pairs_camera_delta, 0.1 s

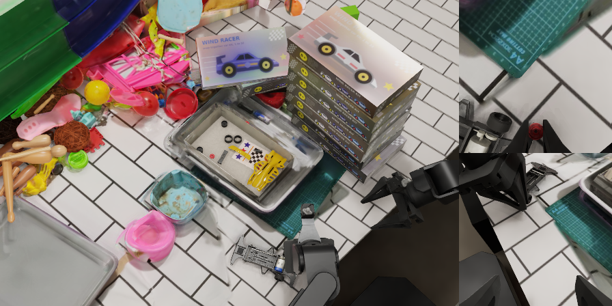R 303 129 1135, -80 44 40, -21 -84 50, 59. L 161 217 1168, -2 9 100, 100 -4 2, 11. Camera 1151, 0 -51 -86

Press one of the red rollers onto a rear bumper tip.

R: position x=+0 y=+0 z=+0 rotation rx=+0.0 ry=+0.0 rz=+0.1 grip=+1 | L: position x=+0 y=+2 z=+3 rotation rx=-0.1 ry=+0.0 rz=+0.0 grip=-11
